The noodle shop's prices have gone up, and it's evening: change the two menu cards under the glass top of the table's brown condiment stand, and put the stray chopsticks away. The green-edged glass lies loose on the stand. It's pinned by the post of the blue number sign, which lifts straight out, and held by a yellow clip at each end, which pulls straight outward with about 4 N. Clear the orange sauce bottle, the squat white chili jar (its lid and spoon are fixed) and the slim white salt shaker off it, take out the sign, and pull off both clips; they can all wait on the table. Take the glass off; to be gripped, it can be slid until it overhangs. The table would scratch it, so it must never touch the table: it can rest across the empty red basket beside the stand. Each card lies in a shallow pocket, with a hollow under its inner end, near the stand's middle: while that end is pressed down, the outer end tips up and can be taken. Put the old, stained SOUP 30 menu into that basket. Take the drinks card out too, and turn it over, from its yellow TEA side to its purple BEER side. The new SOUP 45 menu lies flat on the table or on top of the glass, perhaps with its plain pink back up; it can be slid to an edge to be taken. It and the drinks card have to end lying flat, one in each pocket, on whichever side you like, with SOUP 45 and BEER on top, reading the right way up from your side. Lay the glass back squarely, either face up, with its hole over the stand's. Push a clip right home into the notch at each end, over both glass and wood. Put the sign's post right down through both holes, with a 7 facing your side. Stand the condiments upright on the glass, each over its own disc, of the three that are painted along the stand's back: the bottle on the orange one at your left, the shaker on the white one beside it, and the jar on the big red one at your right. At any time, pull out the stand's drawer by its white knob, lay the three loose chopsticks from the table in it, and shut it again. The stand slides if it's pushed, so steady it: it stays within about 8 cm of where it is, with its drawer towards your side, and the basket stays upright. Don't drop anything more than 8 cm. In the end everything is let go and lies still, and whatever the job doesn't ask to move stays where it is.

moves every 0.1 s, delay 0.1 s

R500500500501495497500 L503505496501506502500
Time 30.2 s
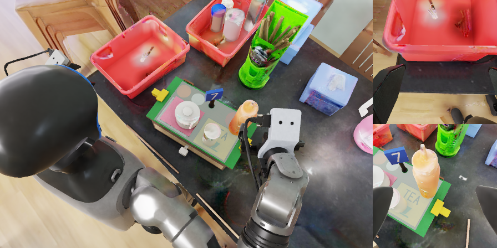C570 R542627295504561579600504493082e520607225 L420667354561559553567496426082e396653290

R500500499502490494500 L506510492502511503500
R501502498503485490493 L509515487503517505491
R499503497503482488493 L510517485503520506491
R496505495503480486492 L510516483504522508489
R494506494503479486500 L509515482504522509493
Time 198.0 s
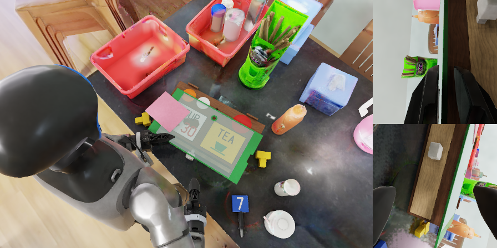C570 R505680268501544590499410544077e504617212 L490680305599501514499600497014e410655308

L501497504501499499486
L501498503501499499486
L501500503
L501500503
L501500503
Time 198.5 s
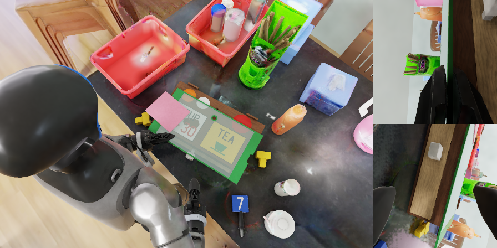C570 R505680268501544590499410544077e504617212 L490679305599500515501600498004e410655308

L501500503
L500500503
L500500503
L501500503
L501500503
L500500503
L500500503
L501500503
L501500503
L501500503
L500500503
L500500503
L501500503
L500491503
L499482503
L499473502
L500469502
L501465501501500496498
L502461501502500495498
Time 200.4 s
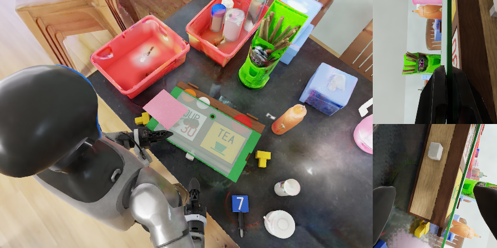C570 R505680268501544590499410544077e504617212 L489675306599506516495600496003e407653310

L504468501502501494497
L504477501502501493497
L503485501502501494497
L503487500502500494497
L503487500502500494497
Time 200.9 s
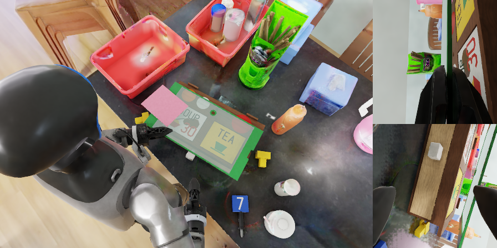C570 R505680268501544590499410544077e504617212 L489669306599506516495600496004e405651311

L503488501502500495497
L503487500502501495497
L503488500502501495497
L503486500502501494497
L503487500502501494497
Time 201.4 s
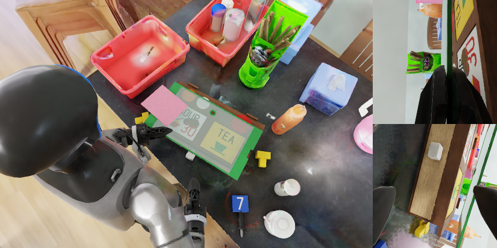C570 R505680268501544590499410544077e504617212 L489670307598506516494600496004e405651311

L503487500502501494497
L503487500502500494497
L503487501502500494497
L503487501502500494497
L503487500502501494497
L503487500502501494497
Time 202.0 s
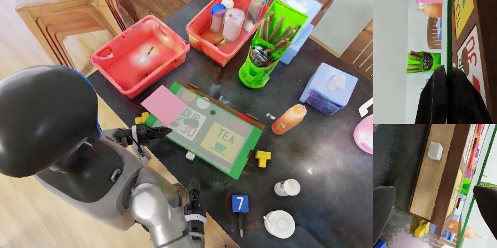C570 R505680268501544590499410544077e504617212 L489670307598506517494600496004e405651311

L494483512503496494497
L486480526503491494497
L487479524503491493497
L486478525502489493497
L482479526502488493497
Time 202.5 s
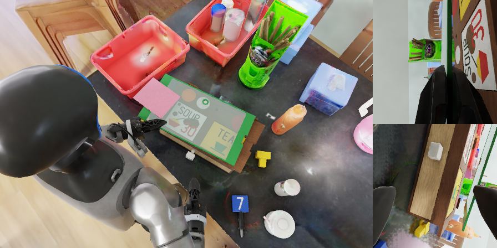C570 R505680268501544590499410544077e504617212 L484668313597506525494600497004e401649311

L481479528502488494497
L479479531503485494497
L477479528503484493497
L478482526503485493497
L475483527504484494497
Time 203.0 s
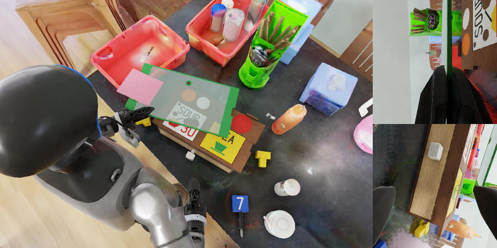C570 R505680268501544590499410544077e504617212 L474665324589506544496600496004e395645310

L472483527505483494497
L477485521505485495497
L476486522505484495497
L472486522505482495497
L478487518505486495497
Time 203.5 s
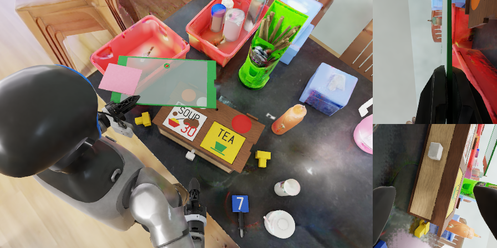C570 R505680268501544590499410544077e504617212 L463664333576505564497600496004e391643306

L475488520506484496497
L472489519506483496497
L463492522506477497497e495503481
L461492523507476497497e496505481
L462490524508477497497
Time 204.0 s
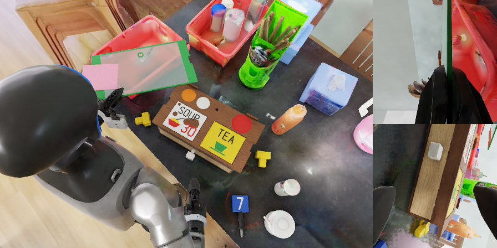C570 R505680268501544590499410544077e504617212 L449665341555505584498600495004e388643300

L462491525508478498497
L475491518507485498497
L478491516506487498497
L480490515506488498497
L477491515506487499497
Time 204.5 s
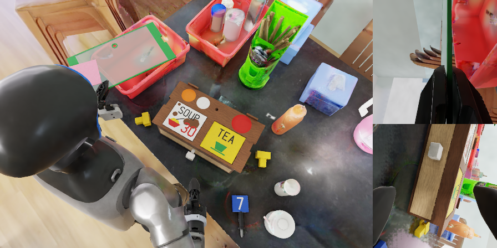C570 R505680268501544590499410544077e504617212 L436666348531502595500600497004e388645295

L481492513506490500497
L485491511507492500497
L488490510506493499497
L489490509506494499497
L490490508506495500497
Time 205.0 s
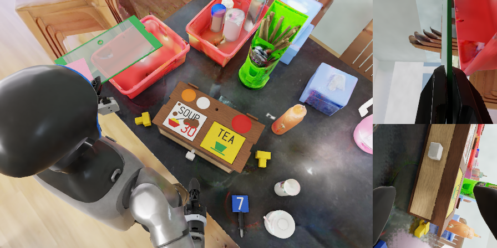C570 R505680268501544590499410544077e504617212 L429667352517502599500600498004e389646294

L491490508506495500497
L492490508506496500497
L492489508506496500497
L494489507506497500497
L496489505506498500497
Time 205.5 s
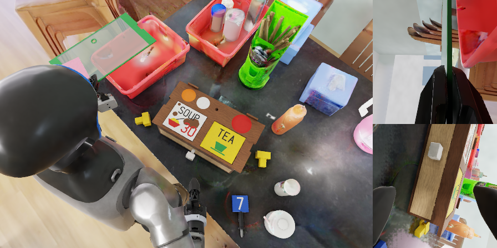C570 R505680268501544590499410544077e504617212 L426667354511502599500600498004e389646294

L498489504506499500497
L499488504506499500497
L500488504506500500497
L500488503506500499497
L500489503506500499497
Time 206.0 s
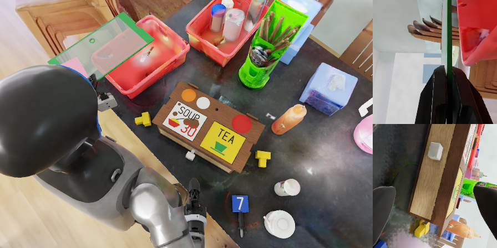C570 R505680268501544590499410544077e504617212 L425667355509502600500600498004e389647294

L500489503506500500497
L500489503506500500497
L500488503506500500497
L500488503506500500497
L500488503506500500497
L500488503506500500497
L501488503506501500497
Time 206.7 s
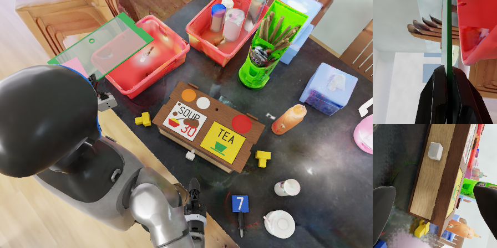C570 R505680268501544590499410544077e504617212 L425667355509502600500600498004e389647294

L501489503506501500497
L500490503505501500497
L500491503505500500497
L500491503505500500497
L500491502505500500497
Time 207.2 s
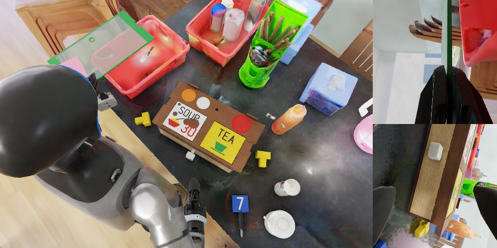C570 R505680268501544590499410544077e504617212 L425667355509501600500600499004e389647294

L500492502505500500497
L500492502505500500497
L500492502504500500497
L500491502504500500497
L500491502504500500497
L500492502504500500497
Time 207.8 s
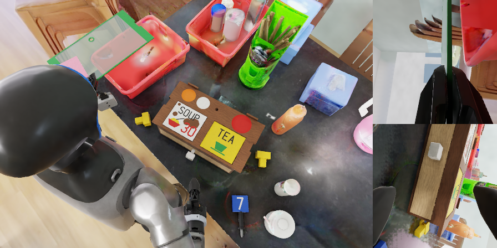C570 R505680268501544590499410544077e504617212 L425667355509500600500600500004e390647294

L500492502504501500497
L500492502504501500497
L500492502504501500497
L500492502504500500497
L500493502504500500497
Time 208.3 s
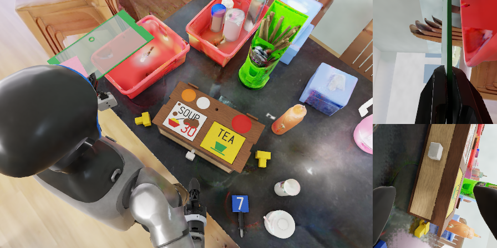C570 R505680268501544590499410544077e504617212 L425666355509500600501600500004e389647294

L500493502504500500497
L500494502504500500497
L500494502503500500497
L500494502503500501497
L500494502503500500497
L500502501503500500497
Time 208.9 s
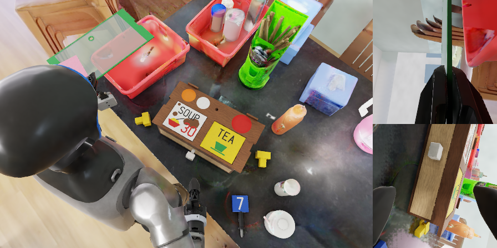C570 R505680268501544590499410544077e504617212 L425666355509499600500600501004e390647294

L501510501
L500516501
L500517502
L499510502
L499508502
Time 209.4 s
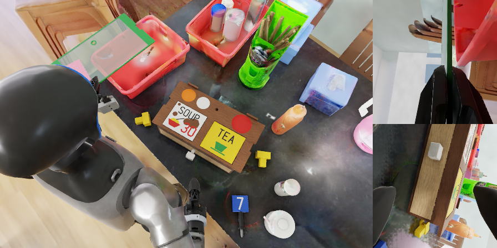C570 R505680268501544590499410544077e504617212 L425672355509499600500600501004e392649293

L500507501501500500497
L500506501
L500505501
L501505501500500500497
L501505501
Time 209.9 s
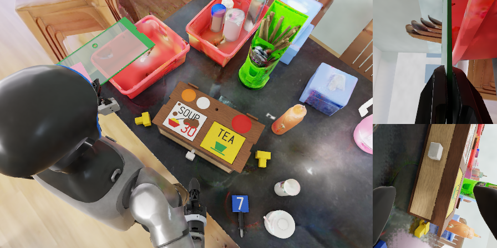C570 R505680268501544590499410544077e504617212 L425676355509499600500600501004e393650292

L501505501499500500497
L501506500498500500497
L501506500
L501505500
L500505500
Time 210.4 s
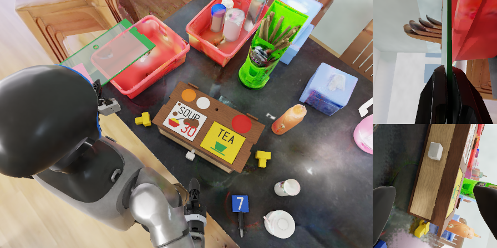C570 R505680268501544590499410544077e504617212 L425678356509500600500600500004e394651293

L500504499
L500504499
L500504499
L500504499
L500504499
L500504499
L500503499
L500503499
L500503499
L500503499
L500503499
L500503499
L500503499
L500503499
L500502499
L500502499
L500502499
R501502507497500505495 L500502499498500500523
R501504514494500510495 L500502499498500500523
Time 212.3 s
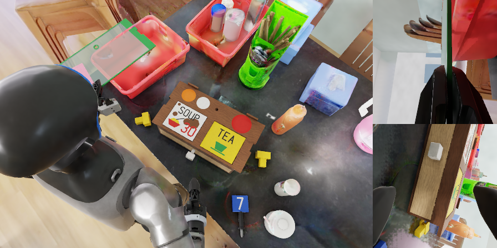C570 R504680268501545589499411545076e505617213 L425678356509500600500600500007e394651292

R501504523491501515490 L499500488500500500516
R500502527489502518492 L497499476
R498499530488502520487 L497497467
R497496532488501520490 L500494465
R496492534487501520485 L509495470502509500500
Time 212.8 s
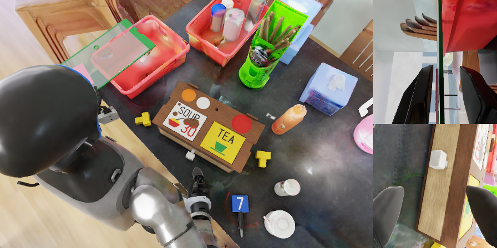C570 R505682277489558581518421559059e513616218 L424679347508503600499600497025e392650288

R495489535487501519489 L518497474501517501500
R493484536487501519484 L525497478500523502500
R492482537486501519489 L528497478500523502500
R492480537485501518483 L530496480499523502500
R491479536484500517488 L531496481499524503500
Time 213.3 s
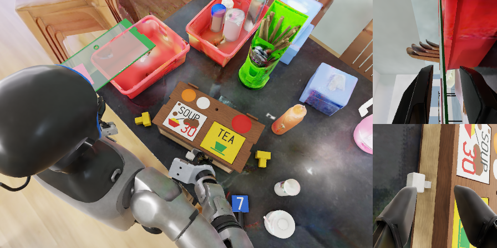C570 R503678292471568567537443573035e522617227 L431678337533503595496600498025e388646287

R491479533482500517480 L531493483499524503500
R490481531480500516485 L531492484499524503500
R492486527478500515486 L531491485498523503500
R496492523477500513492 L531490486498523504500
R504505516475500509493 L531489487499523504500
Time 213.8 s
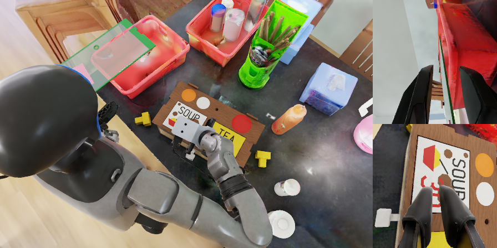C570 R499668309453573549544471585005e530624243 L444675332563507578490599499025e386642295

R510513514475501506500 L531489488499524504500
R517522507479502502500 L530489489498523504500
R521527503483503499500 L529489490498523505500
R518517502492502497500 L529489491498523505500
R510503507 L528490492498523505500
